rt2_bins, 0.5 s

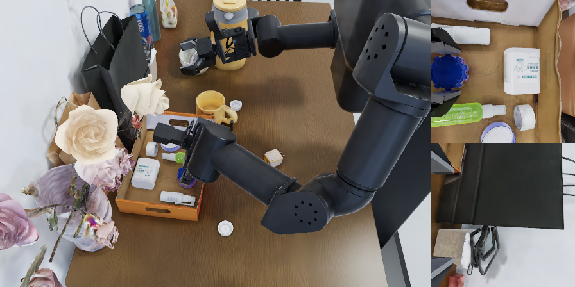R 471 -242 168, 96 12 -25, 13 -99 2, 107. L 411 109 46, 35 -3 -94, -8 -100 0, 54. Camera 275 698 950, 5 -61 -79, -100 -7 -1

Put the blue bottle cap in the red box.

0 128 128 128 128 128 128 0 128 128 125 128 129 131 100
